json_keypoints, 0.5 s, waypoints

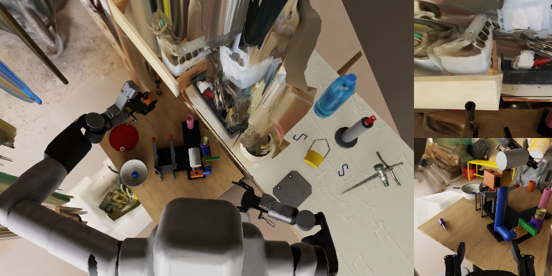R 203 -87 71, 34 90 -26, 94 -35 0, 70. L 543 220 96, 64 -53 -55, -69 -72 -11, 39. Camera 46 10 1223, 30 -1 -95, 3 -100 1
{"right": {"points": [162.5, -195.9, 102.4, 160.8, -71.7, 70.8, 245.5, -103.3, 71.0]}, "left": {"points": [465.8, 284.1, 162.1, 522.4, 199.0, 92.7, 563.0, 241.4, 99.0]}}

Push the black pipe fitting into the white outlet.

{"right": {"points": [162.5, -196.0, 102.5, 160.7, -71.8, 70.9, 245.4, -103.3, 71.0]}, "left": {"points": [528.0, 300.7, 82.9, 582.5, 211.1, 17.3, 625.0, 253.2, 22.6]}}
